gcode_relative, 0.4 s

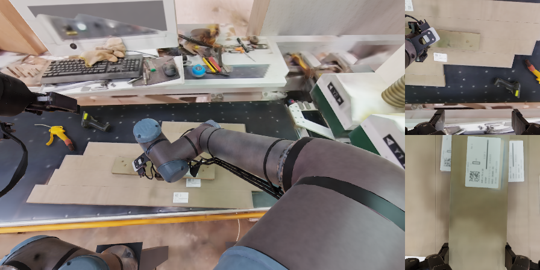R 351 123 44, 0 0 -100, -99 10 0, 70. L 377 328 420, 47 -2 -88, 4 100 0, 88. Camera 74 -8 762, 52 -5 -85, -6 -100 2

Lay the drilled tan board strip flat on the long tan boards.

T1 G91 G1 X0.0 Y0.0 Z-4.0 A0.0 B0.0 C0.0 S29.8
